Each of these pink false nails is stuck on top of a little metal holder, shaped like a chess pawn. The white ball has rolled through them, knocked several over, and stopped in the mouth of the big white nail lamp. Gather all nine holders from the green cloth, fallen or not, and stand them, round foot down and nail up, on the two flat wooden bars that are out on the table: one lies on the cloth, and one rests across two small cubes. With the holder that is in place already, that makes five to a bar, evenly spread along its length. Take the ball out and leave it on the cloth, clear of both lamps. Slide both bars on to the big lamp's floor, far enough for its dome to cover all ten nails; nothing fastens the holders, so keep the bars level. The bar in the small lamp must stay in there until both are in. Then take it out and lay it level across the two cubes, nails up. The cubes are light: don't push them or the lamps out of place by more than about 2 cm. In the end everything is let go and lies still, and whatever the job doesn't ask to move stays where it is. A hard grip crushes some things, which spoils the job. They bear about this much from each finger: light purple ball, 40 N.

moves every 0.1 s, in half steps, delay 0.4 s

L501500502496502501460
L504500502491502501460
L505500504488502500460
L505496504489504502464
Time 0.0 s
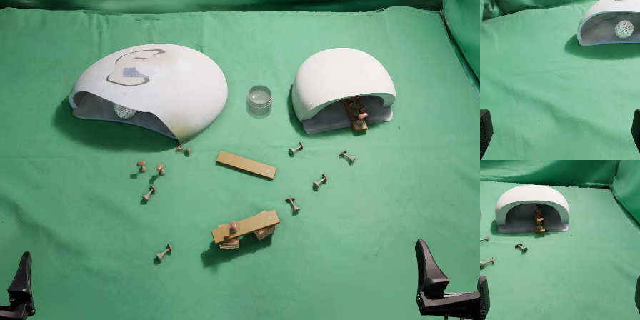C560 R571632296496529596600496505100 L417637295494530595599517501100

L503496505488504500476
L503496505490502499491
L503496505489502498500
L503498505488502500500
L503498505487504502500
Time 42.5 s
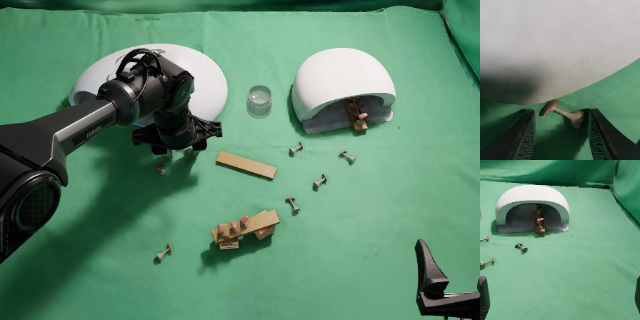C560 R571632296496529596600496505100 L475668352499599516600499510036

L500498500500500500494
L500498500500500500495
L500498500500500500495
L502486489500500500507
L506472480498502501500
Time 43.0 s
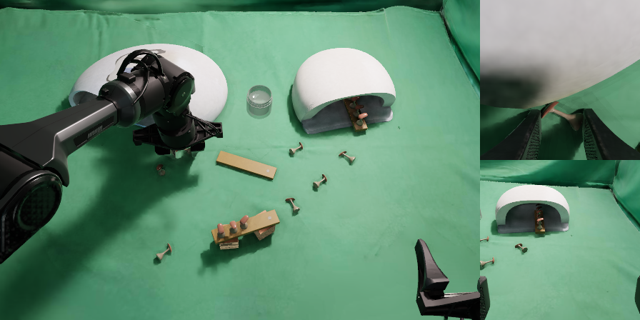C560 R571632296496529596600496505100 L475668352499599516600499509029

L506474477498514501500
L510480475497526502500
L509490473493540504500
L507496471492546505500
L509498470493548504500
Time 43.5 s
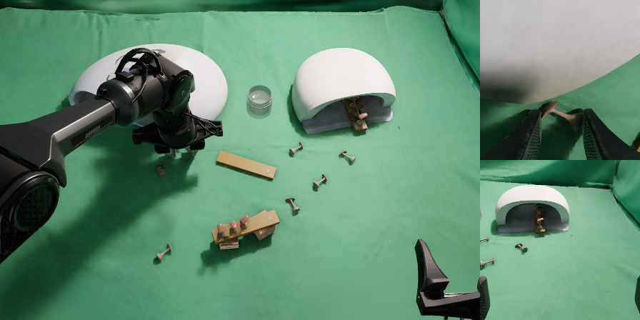C560 R571632296496529596600496505100 L476666352500598517600498509029

L509496470493550504500
L512496471495550503500
L510496472495550503500
L510496472495550503500
L510498472494550502500
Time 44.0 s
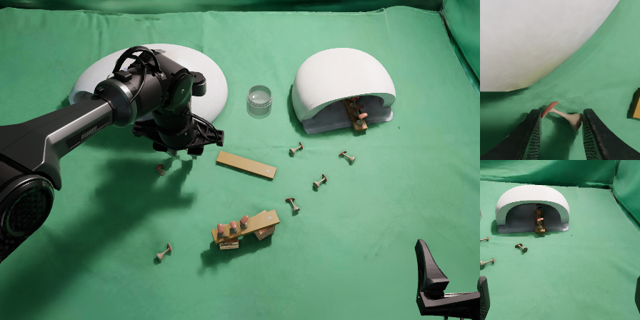C560 R571632296496529596600496505100 L477664349503599515598500482029

L510498472494550502500
L510498472496550501500
L511496473497550502500
L511496473497550502500
L513498472497550502500
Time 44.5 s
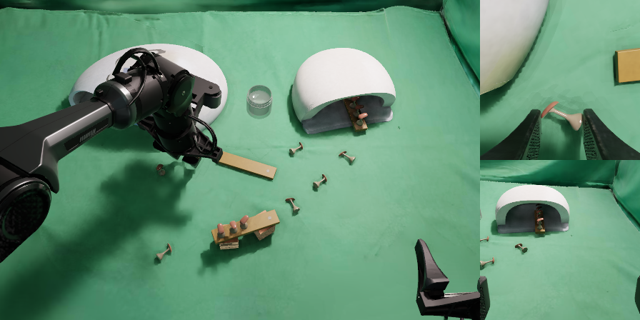C560 R571632296496529596600496505100 L478664346506599512587501450029

L512498471496550501500
L510498472497550499500
L511498473497550499500
L511498473497550499500
L511498473497550499500
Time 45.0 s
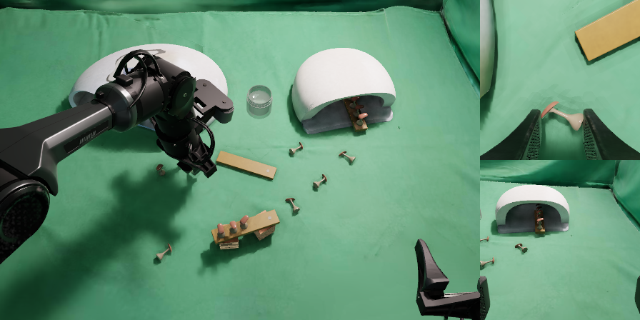C560 R571632296496529596600496505100 L480664344509599508565500424029

L511498473497550499500
L513498472499550498500
L513498472499550498500
L513498472499550498500
L511500473499550498500
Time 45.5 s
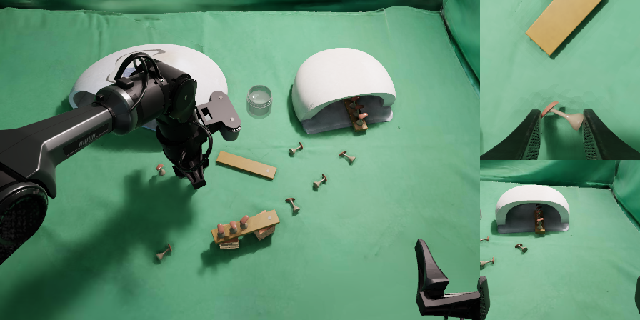C560 R571632296496529596600496505100 L481664341511599504536500407029

L511500473499548498500
L511502473501548497500
L511502473501550497500
L512506478501540497500
L511510483501528497500
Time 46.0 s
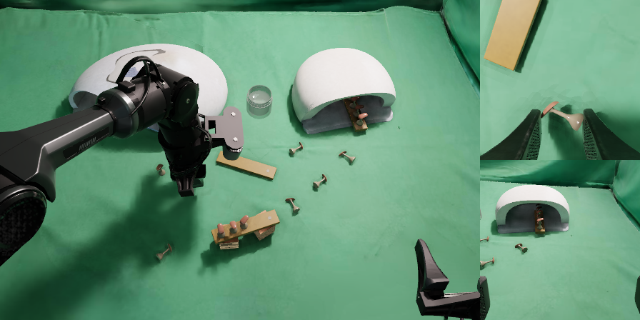C560 R571632296496529596600496505100 L482664338513599500503500400029

L510514486499520496500
L510516486499516496500
L510518486499518498500
L507514488499512498500
L505512489497506499500
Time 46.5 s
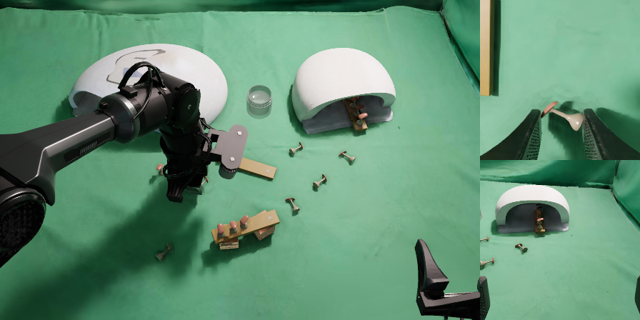C560 R571632296496529596600496505100 L483665335514599497476501403029

L505510489
L505508489
L505508489
L505508489
L503506491
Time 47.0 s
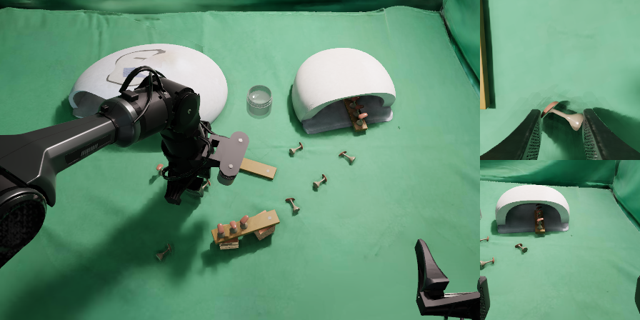C560 R571632296496529596600496505100 L484667335516599497468502405029

L502504492
L501502494
hold
hold
hold
hold
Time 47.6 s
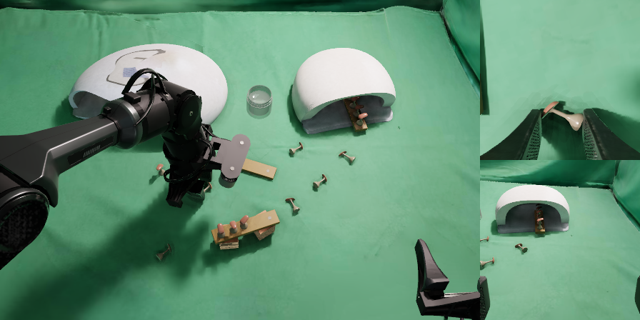C560 R571632296496529596600496505100 L485667333516599496468501405029

L497500499499502503514
L494502499499502503509
R498500501496500501460 L496484498
R497500502492498503460 L496466501
R495500503489498502460 L482458495499490503500
R495498503488498503464 L468452492501480504500
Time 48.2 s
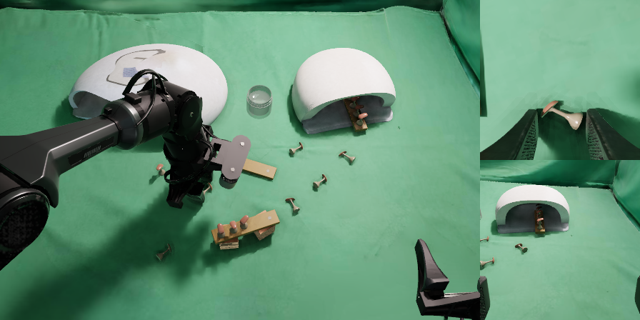C560 R571632296496529596600496505100 L485668333515599495468501405036

R498498504488500503477 L452452486501464504495
R498500504487500502492 L437460477500454507495
R496500505487500502500 L430464474500448507494
R496500505487500502500 L429464475500448507500
R494500506487498502500 L431464478503446505500
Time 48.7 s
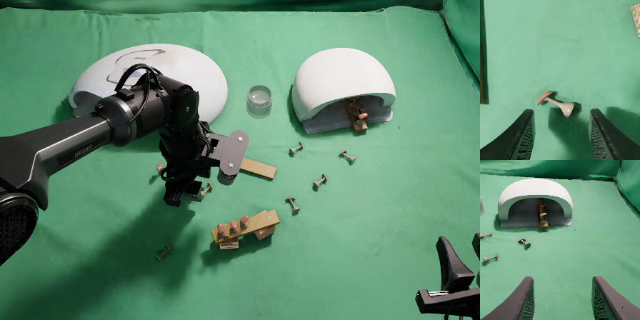C560 R570633296495534594600498506035 L483663332515599496473500404037

R494500506487498502500 L432466477505446504500
R496502508487500502500 L434468479507446503500
R496502508488500503500 L435468481508448502500
R494502506486500504500 L437468484510448501500
R494500506486500504500 L437468484510446501500
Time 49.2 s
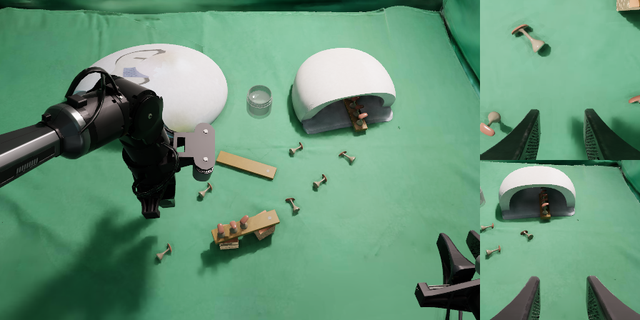C560 R569633297494542591600500506031 L471656325512599499506498400030

R494502509486500504500 L439468483512446500500
R492502510486500504500 L439468483513446498500
R486506519474500508500 L439470483514448496500
R479506526464502511500 L440470485516448495500
R473508535457506514500 L441470483516448495500
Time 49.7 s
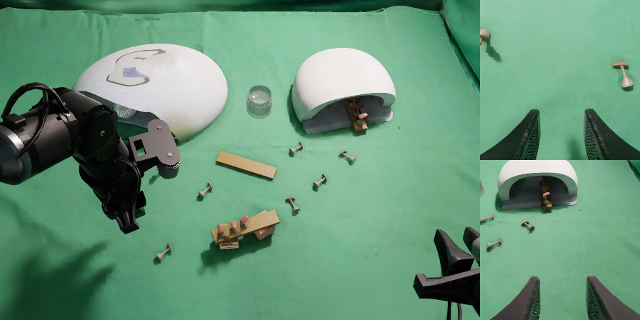C560 R569633299494549587600501506031 L459650318510599506540501408030

R470510539455508515500 L444470484517448493500
R471514543455512515500 L444472484519448492500
R469516544456512512500 L445472486519450492500
R463518546457516514500 L446472487521450491500
R461518547457520514500 L446472487519450490500
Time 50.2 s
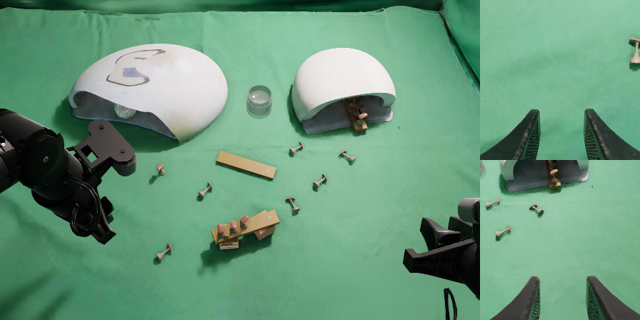C560 R565634303491566574599509504031 L448645312509598516569506428030

R459518551459526515500 L446472487521450489500
R457518555459528515500 L448474486523452487500
R455520556461532514500 L449474488523452487500
R454520557464534511500 L451474487523452487500
R452522558466536510500 L452472489525454486500
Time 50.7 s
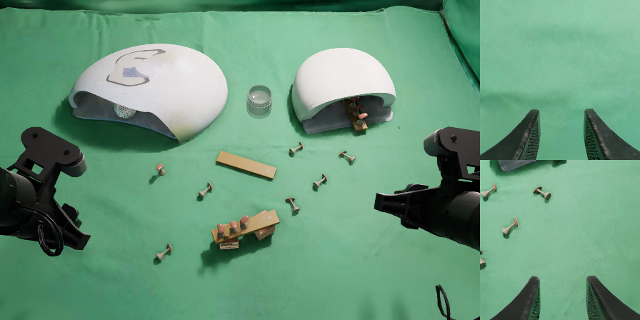C560 R558637314490585552598517490031 L438640307507595529589507456030

R450522559468538509500 L452472489526454488500
R451522561469540508500 L465480497521468491500
R451522561471542507500 L479486504514482496500
R450522559474544508500 L488490508509492499500
R449520560476544506500 L493490507507496500500
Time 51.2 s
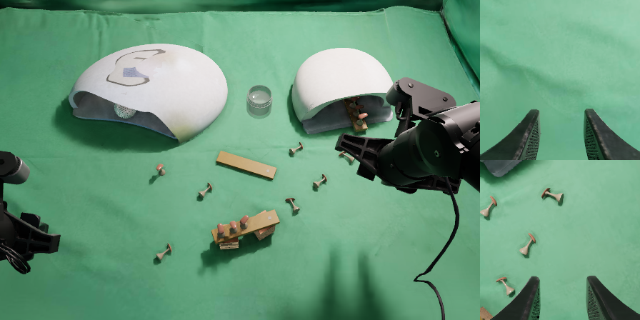C560 R549641327492594532591520464031 L429636303504590543599502487030

R465514537483530504500 L493492507506496501500
R469514533485528503500 L493492507506496501500
R470512531487528502500 L494494506
R469512533488530503500 L496496505
R479510519491520501500 L498498504
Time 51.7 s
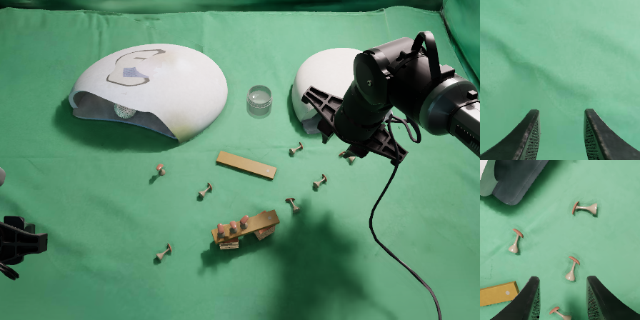C560 R539646342494598518576516437031 L427634302502588548600499496030

R483508514491518501500
R484508513493516500500
R483508514494516502500
R486508512494514502500
R488506510493512500500
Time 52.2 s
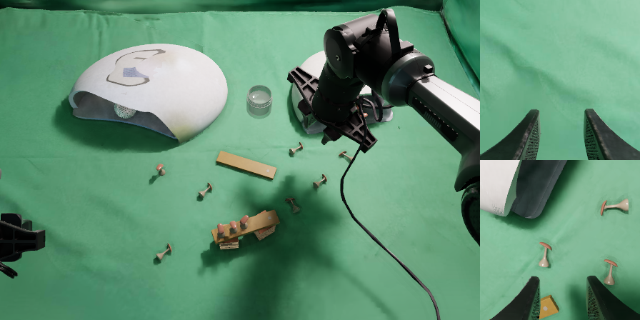C560 R533648349495599514564514424031 L426634303501587550600500498030

R488504508493510500500
R489504505493510500500
R489506505496510501500
R491504501496508501500
R494504499496504501500
